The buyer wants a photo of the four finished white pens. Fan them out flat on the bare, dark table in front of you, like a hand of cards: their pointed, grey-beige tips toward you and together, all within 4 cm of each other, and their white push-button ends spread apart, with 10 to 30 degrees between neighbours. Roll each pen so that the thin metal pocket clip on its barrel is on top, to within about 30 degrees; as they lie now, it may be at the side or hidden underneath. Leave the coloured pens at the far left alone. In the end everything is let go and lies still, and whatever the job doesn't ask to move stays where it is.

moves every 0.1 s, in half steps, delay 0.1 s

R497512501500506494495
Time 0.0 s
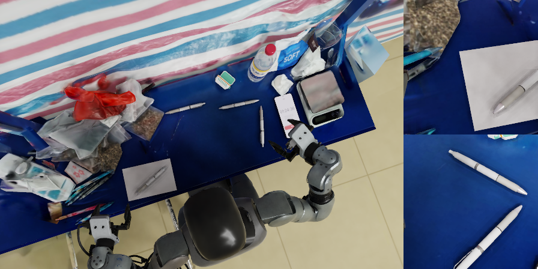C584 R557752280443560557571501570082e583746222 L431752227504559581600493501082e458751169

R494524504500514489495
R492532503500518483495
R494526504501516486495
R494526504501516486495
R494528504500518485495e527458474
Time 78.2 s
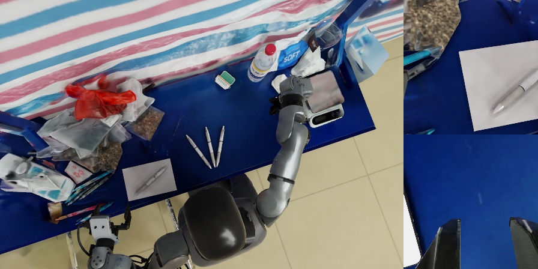C584 R559777298472594479405469490024e557714273 L431752227504559581600492500082e458751169

R512496503
R510496502
R509496504
R509496504
R509496504
R511496504
R509496504
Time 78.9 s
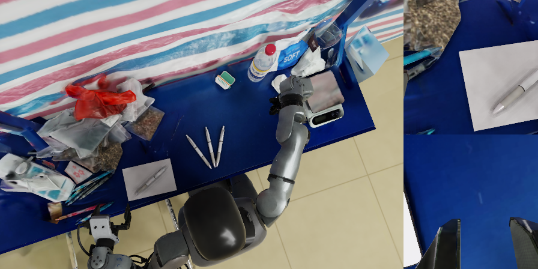C584 R559777298472594479405469491024e557714273 L431752227504559581600492500082e458751169

R509496504
R509496504
R509496504
R509496504 L503504503496510511495
R509496504 L505508504491520522495
R510496502 L505508504492518520495
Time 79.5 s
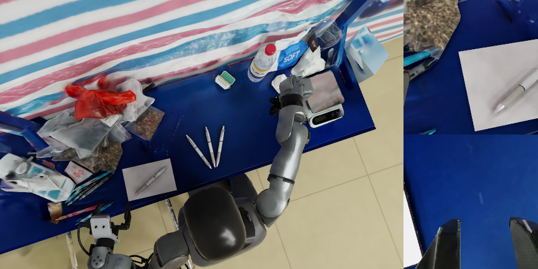C584 R559777298472594479405469491024e557714273 L432753227506561579600497495078e459750168

R509496504 L505508504492518520495
R507496503 L504508506491518522495e505476476
R507496505 L505508504491518522495e505470472
R509496506 L510506508494522519495
R509496506 L504502510498520516495
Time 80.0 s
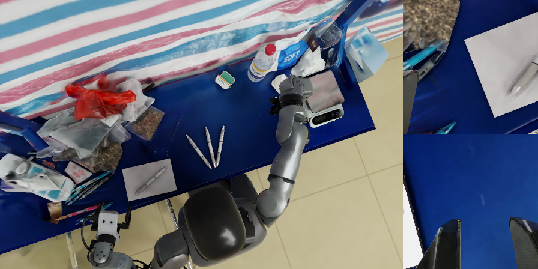C584 R559777298472594478405470491024e557714273 L433754228505567574598512482070e460746164

R509496504 L503504508495518517495
R509496504 L501506503494514515495e500476485
R509496504 L502506501494514515495e501474481
R507496505 L505504504497516514495
R507496505 L503502508499516514495
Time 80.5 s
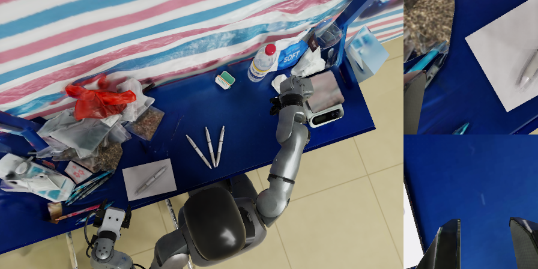C584 R559777298472594478405469491024e557714273 L434755229507570571593522470061e459743162

R509496504 L502506505496516516495
R509496504 L499506502496510511495
R509496504 L499506502496510511495e497480490
R509496504 L499504502496512511495e495476491
R509496504 L503504503495516513495
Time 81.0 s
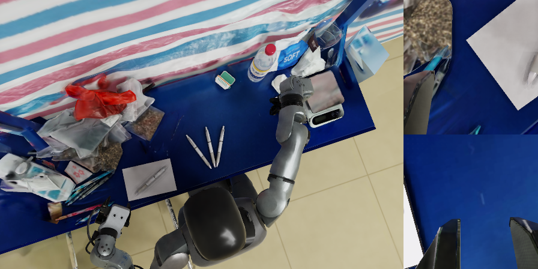C584 R559777298472594479405470491024e557714273 L435757230507574567587529460053e459740161

R509496504 L504504506497516514495
R507496503 L501504503496512509495
R507496503 L498502499498506506495
R507496503
R507494505
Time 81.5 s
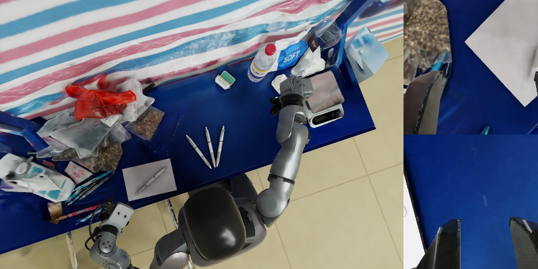C584 R560777297473594478405470491024e557714273 L436757231509575566581533452045e458738161

R507494505 L497500497
R507494505 L497502497
R507494505
R507494505
R507494505
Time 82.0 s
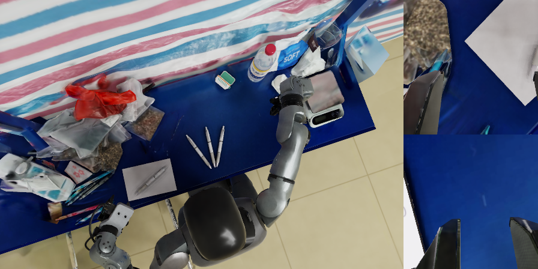C584 R560777297473594478405470491024e557714273 L436757231509575566581533452045e458738161

R507494505
R507494505
R507494505
R507494505
R507494505
R505496504
R503498503
R504498501
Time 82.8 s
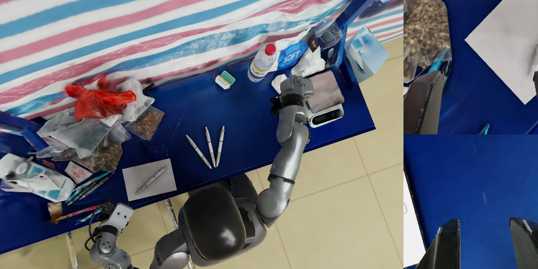C584 R560777298473594479405471491024e557714273 L436757231508575566582533452045e458738161

R502500501
L503504503496512509500
L504508506493524519500
L508512507490534524500
L508512507490536526500
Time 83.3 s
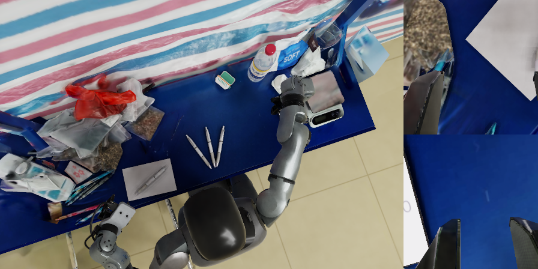C584 R560776298473594480405471491024e557714273 L437758232509578562573538443045e457737161

L510514508489538523500
L509514506489538523500
L509514506489540522500e480474507
L509514506491540522500e480474507
L510512508492540520500
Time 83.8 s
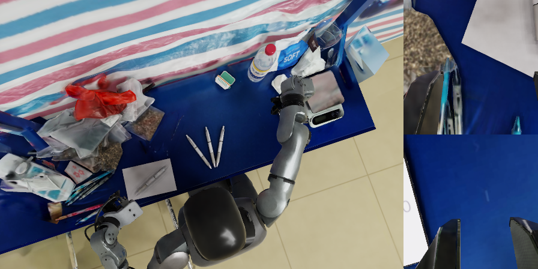C584 R560776298473594480405471491024e557714273 L440761233511585552545543422045e452733163

L509512510492540520500
L507512509492540520500
L508512507493540519500
L508512507493542517500
L508512507492542516500
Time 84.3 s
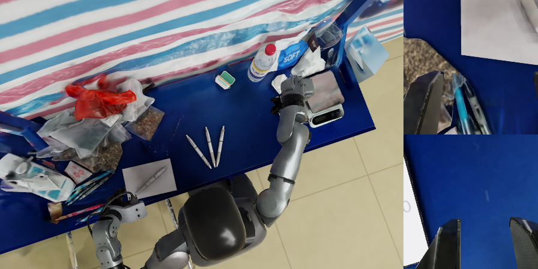C584 R560777298473594480405471491024e557714273 L442764235512589544513542410045e447729166

L508512507492542516500
L508512507492542514500
L510512508493542512500
L510512508493542512500
L508512507494544510500
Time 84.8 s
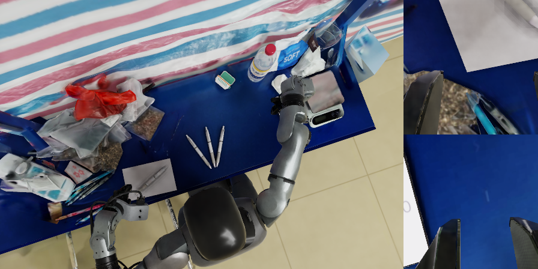C584 R560777298473594480405471491024e557714273 L445768235514593533478535409045e442725172

L508512507494544510500
L508512507494544509500
L508512507494544509500
L508512507495544507500
L508512507495542507500
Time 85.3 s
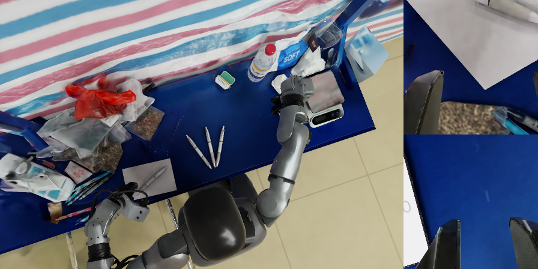C584 R560777298473594480405471491024e557714273 L447771236516596523446528421045e438718181

L508512507494542504500
L506512507494542504500
L505514504495542502500
L507514505496542500500
L505512509497542501500
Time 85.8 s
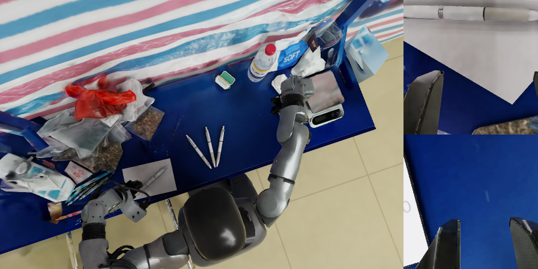C584 R560777298473594480405471491024e557714273 L449774235519598511421522443045e437707194

L505506515502542501500e506488550
L503502520504544501500e502504538
L502502522504544501500
L500498528504546501500
L501498530506546500500
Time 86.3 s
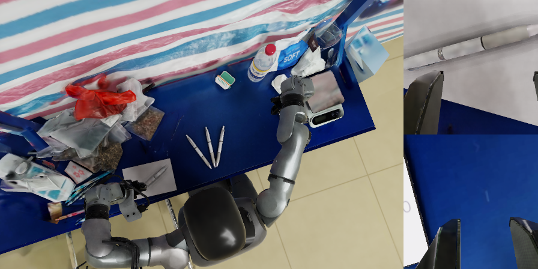C584 R560777298473594480405471491024e557714273 L451779233523597498407522470045e438706204

L498492532514546501500
L495478541520530504500
L490478535517514505500e499508497
L498488516506504500500e499508497
L497490514506500502500
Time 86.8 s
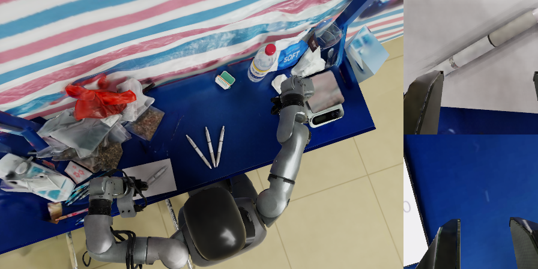C584 R560777298473594480405471491024e557714273 L452779234524597496403524490045e436713206

L495488517507500503500
L497492512
L498492510
L499492508
L497494507
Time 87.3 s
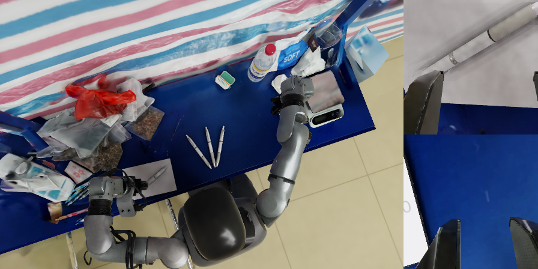C584 R560777298473594480405471491024e557714273 L452778236523597498403523491045e436713206

L497494507
L496494509
L498492510
L496492509
L496494509
L496494509
L496494509
L496494509e500496500
L494492509e501496498
L491492507505498504500e501494498
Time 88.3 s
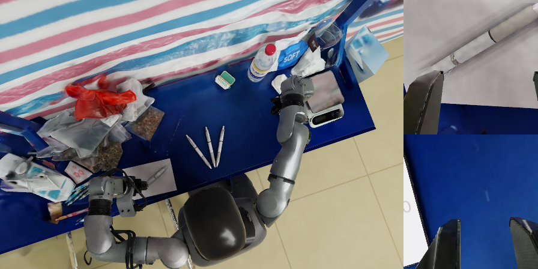C584 R560777298473594480405471491024e557714273 L452778235523597497403523491045e436713206

L486490507506498507500e500492496
L480490507505498509500e500490494
L479490505505496509500e500488494
L475490503505496509500e501486492
L471488502504496510500e502486490
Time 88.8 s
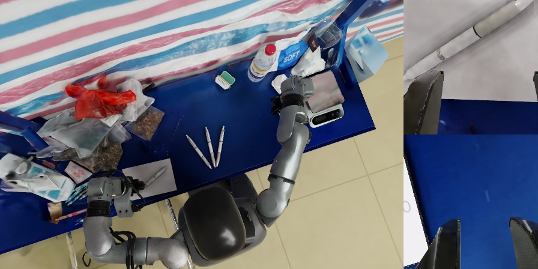C584 R560777298473594480405471491024e557714273 L448777236518598499402518490045e436711205

L470490499504496510500e502486490
L467488498506494511500e501486487
L465488497506494511500e502484484
L465490495504494510500e501486486
L464490492504494510500e502488484
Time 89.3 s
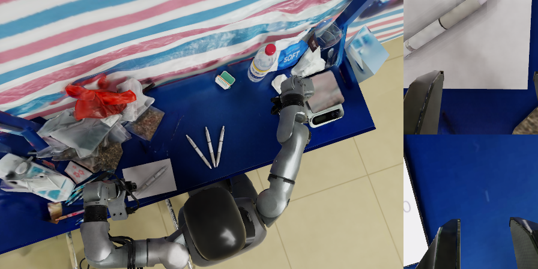C584 R560777298473594480405471491024e557714273 L441775235511599502401511487045e437708202

L463492490506492511500e502488479
L466492489507492509500e503490477
L468494487505492509500e503492477
L469498486506492507500e502494479
L473498487507492505500e501496477
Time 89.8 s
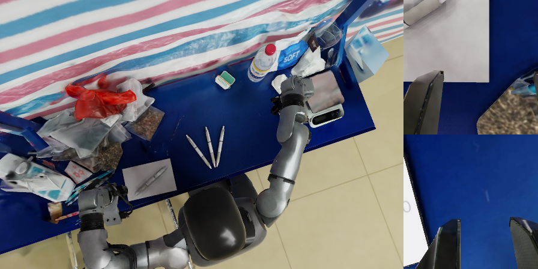C584 R560777298473594480405471491024e557714273 L434774232504600507402505482045e437707197

L475502486507492503500e501500477
L480506486506494500500e500502478
L485508490509494499500e500504478
L491512490507496498500e499508480
L497516492506496496500e498510482
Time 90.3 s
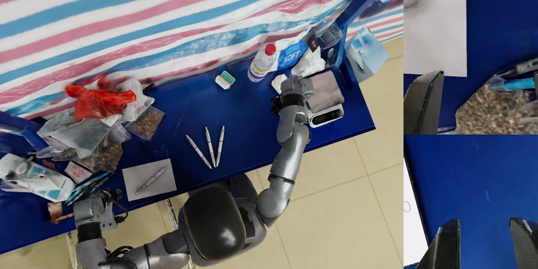C584 R560777298473594480405471491024e557714273 L431775230504599514403507477045e437708192

L504518495507500494500e499512487
L508516507512502492500e498514488
L513516516514504491500e497516490
L519516523514508491500e495518496
L525520523513510490500e493526497
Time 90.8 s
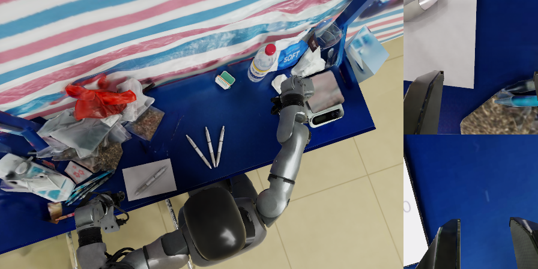C584 R560777298473594480405471491024e557714273 L434780228512598518404516477045e436711190

L532514534515514489500e492534499
L533500565525518491500e489544500
L533484591535522492500e487548499
L532476605541524495500e487548501
L529470606540524497500e486544503
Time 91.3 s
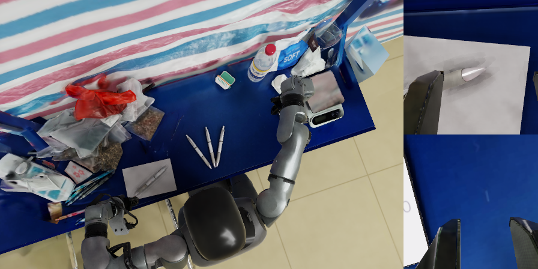C584 R560777298473594480405471491024e557714273 L445789226527595513405529487045e436714193

L529466600538528498500e486532514
L526468581529528498500e485514522
L534488546514530497500e483504528
L541504521506530496500e482502529
L538506513503530499500e482498529
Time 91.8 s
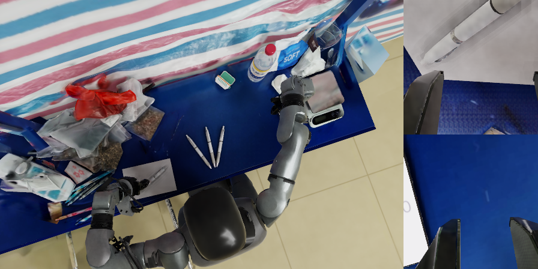C584 R560777298473594480405471491024e557714273 L453785241537590523407534514045e435720197

L538504508503532499500e481494531
L534500507502532501500e480492533
L529500503501532503500e481488531
L523500501500532504500e480486533
L517498500500532506500e482482534
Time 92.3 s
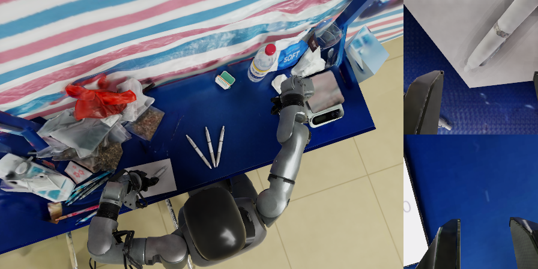C584 R560777298473594480405471491024e557714273 L461785243541590515414533538045e436718203

L512498498497530507500e482480536
L509496499494530509500e484478541
L504494506496530511500e485472548
L499492508494528515500e489464554
L492490510492526516500e491456561
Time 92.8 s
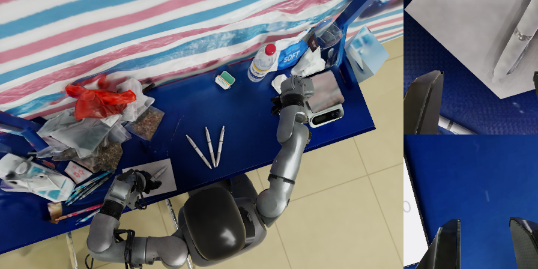C584 R560777298473594480405471491024e557714273 L462785239539592508421529554045e436716205

L487488510491526518500e494448564
L484488509490526520500e496440569
L480490507488524519500e500434571
L479492505486522518500e502434572
L479498498483520517500e502438570
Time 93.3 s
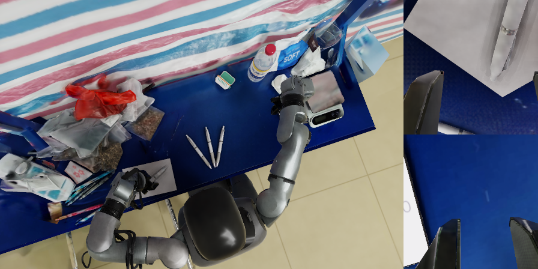C584 R560777298473594480405471491024e557714273 L459782238530595504426521564045e436712206

L476492506484520518500e504436571
L478498502483518515500e504442571
L476494508485518516500e505442573
L478500506482516512500e505446573
L480496512486516509500e507446574
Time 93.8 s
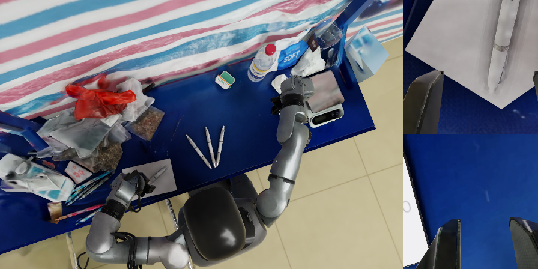C584 R560777298473594480405471491024e557714273 L456780237522598502429514569045e437709206

L483500510483514506500e505450575
L483496517484514507500e507450576
L484496518484514507500e507450576
L485498516484514507500e507452576
L486500514483514506500e507452576
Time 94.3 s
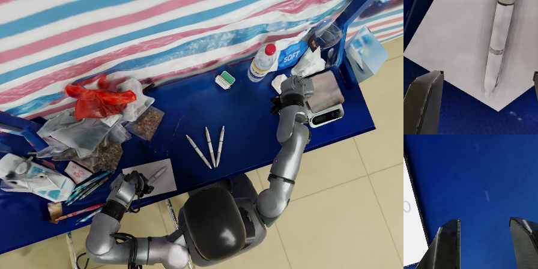C584 R560777298473594480405471491024e557714273 L455780237521598502428514568045e437708206

L487500512483514506500e506452578
L487500512483514506500e506452578
L487500512483514506500e506452578
L487500512483514506500e506452578
L487500512483514506500e506452578
L487500512483514506500e506452578
L487500512483514506500e506452578
L487500512483514506500e506452578
L487502512481514505500e506452578
L487500512483514506500e506452578
L487500512483514506500e506452578
L499500502500500500500e500500500
L499500502503496499500e499500497
L496498505503490499500e500500496
L495498507503484497500e498500493
L497498507505476493500e497500490
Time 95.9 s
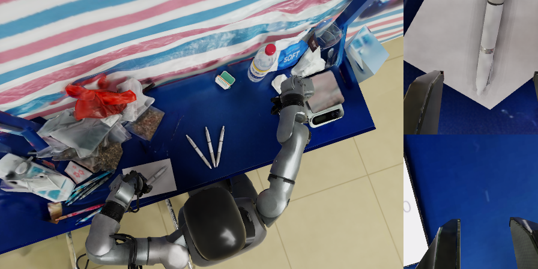C584 R560777298473594480405471491024e557714273 L454780237520598505426512566045e437708205

L494496510507468492500e497500486
L491494512508464490500e498500484
L488494515508460490500e498500484
L483492517509454488500e498502482
L480490518509450488500e497502480
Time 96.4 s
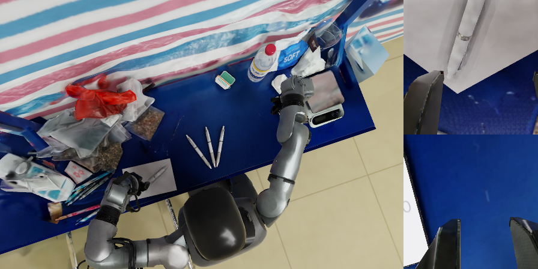C584 R560777298473594480405471491024e557714273 L451779241520596517412510545045e437708201

L476488518511444487500e498502478
L472486517511440487500e499502476
L466486515511436487500e500504474
L461486511510434487500e500504474
L458484509508432484500e500504474
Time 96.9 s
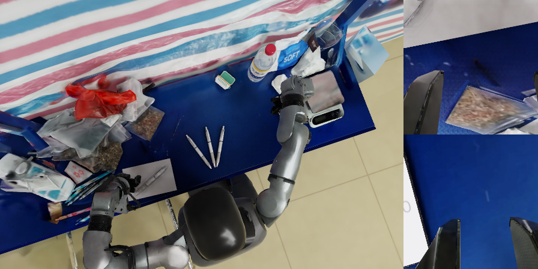C584 R560777298473594480405471491024e557714273 L444776245513593534401513504045e436709195

L455482506509430482500e500506472
L452482501507428481500e500506472
L452482496508426480500e503506471
L452480492507426477500e503508471
L452480485506424474500e504508469
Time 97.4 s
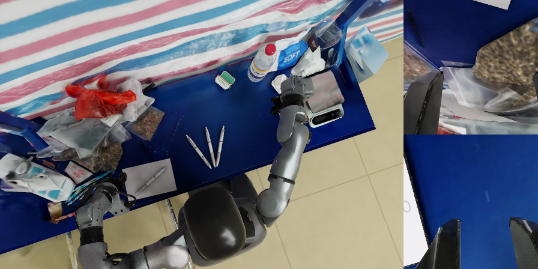C584 R560777298473594480405471491024e557714273 L432773245502590543415524453045e437710188

L454482480505426472500e505510472
L460486471502426468500e505512470
L466490467501428466500e507512472
L471490465500432461500e507512472
L475488464503436460500e508512473
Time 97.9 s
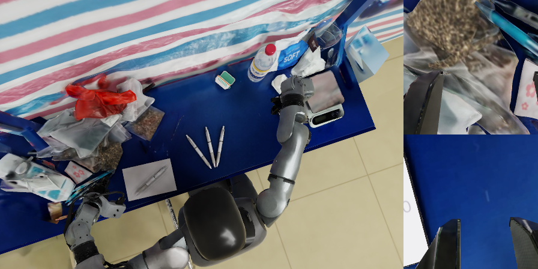C584 R560777298473594480405471491024e557714273 L422769240495590543457537417045e438713181

L480484464504438457500e508514473
L488486461505442455500e510514474
L492482467507446455500e510514476
L496482466509450456500e511512477
L498480471511456455500e511512478
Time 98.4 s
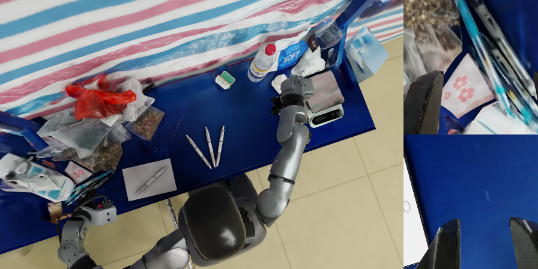C584 R560777298473594480405471491024e557714273 L417766231504590544508544411045e441716175

L500478472513460456500e510512480
L500476472515462456500e509512482
L504476474516468459500e512512481
L504474478515472461500e510512485
L504474480517474464500e510510487
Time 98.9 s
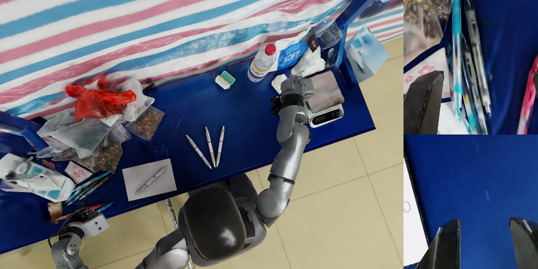C584 R560777298473594480405471491024e557714273 L416762224516582554544543421045e443720170

L504474480518476466500e510508487
L503474482518480471500e509508488
L501476486517484474500e508508490
L503478488515486478500e507506492
L503480488514488482500e507504492
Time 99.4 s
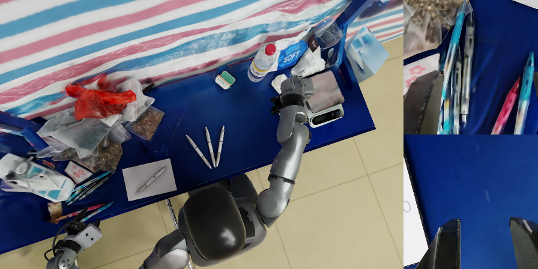C584 R560777298473594480405471491024e557714273 L416758220524572566563540433045e445722168

L502482490512490485500e505502493
L498484493509492488500e503500497
L499488497506494491500e501498498
L498490499504496495500e500498500
L497492501
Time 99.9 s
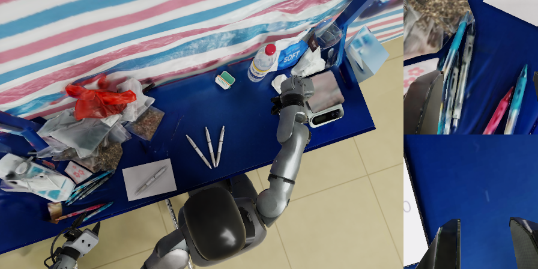C584 R560777298473594480405471491024e557714273 L416756218526567570568538438045e446723166

L497492501
L497492501
L499492502
L499492502
L499492502
L497492501
L497492501
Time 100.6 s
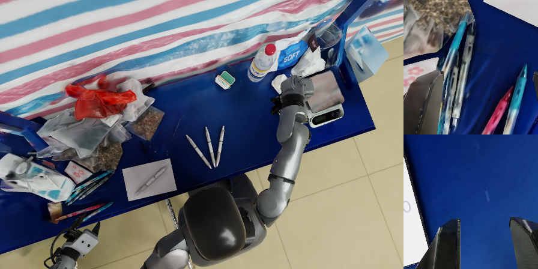C584 R560777298473594480405471491024e557714273 L416756218526567570569538438045e446724166

L499494504
L499494502
L499496502
L497496501
L499496502
L499496502
L499496502
L499496502
L499496502
L499496502
L501498503e499498502
L503502508500500494500e497502503
L507512514500498489500e495508507
L512522518498498482500e494514509
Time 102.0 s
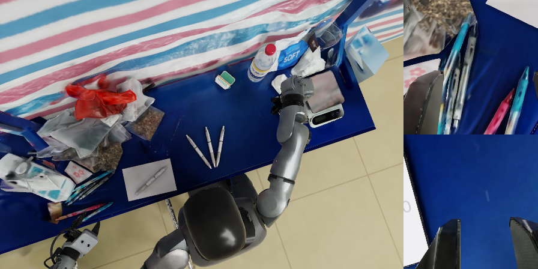C584 R560777298473594480405471491024e557714273 L416757219527565571570537439045e446725167

L518532524496498477500e493518512
L525540529494500472500e490524515
L534548535490502466500e490526520
L541552538487504463500e489528523
L548554541483506461500e487528527
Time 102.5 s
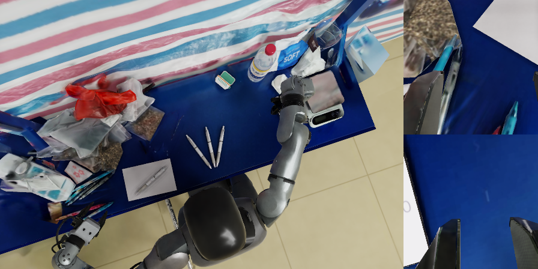C584 R560777298473594480405471491024e557714273 L421765227540560569576521438045e444730171

L555554545481508462500e487526532
L563554548476510463500e486526535
L567552548473512466500e484524541
L570550545469516469500e484520545
L572546541466518472500e485516550
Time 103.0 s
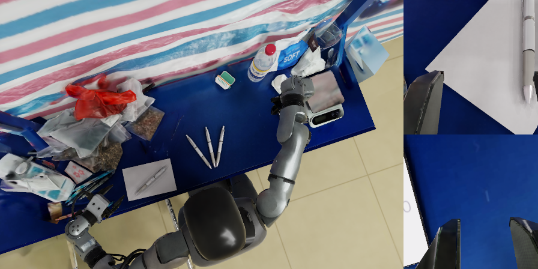C584 R560777298473594480405471491024e557714273 L434776240561555557572492431045e440736180

L571540537464520477500e483512554
L570536530460522482500e485508554
L565532521459522488500e487502555
L557530514457522494500e487496555
L549526507457522500500e488492553
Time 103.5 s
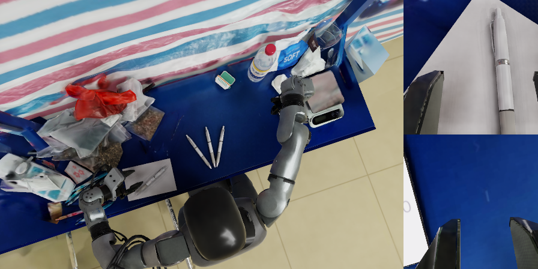C584 R560777298473594480405471491024e557714273 L448783249575558531557466426045e437738193

L538522502458520507500e490486552
L528518494459516512500e492482546
L519514490462514515500e494480543
L508512490465512518500e495478539
L498508488468508522500e496476537
